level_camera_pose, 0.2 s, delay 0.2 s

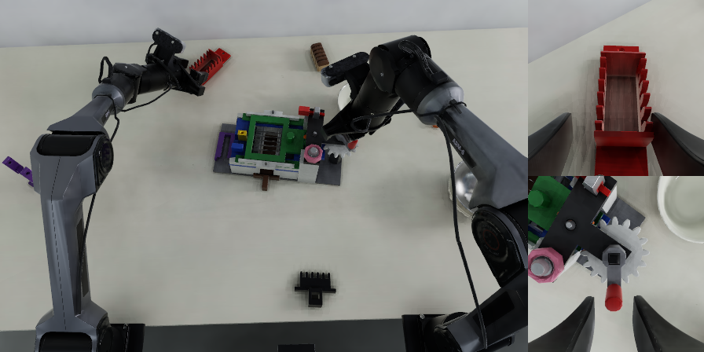R 152 652 371, -7 99 10, 89 2 45, 28. L -188 795 623, 47 64 61, 80 0 -61, 58. Camera 830, -2 92 40, 100 2 0
R538663343493599510589502545028 L453699406547564561580500439058

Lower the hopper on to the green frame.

L456702407547564560579500439056
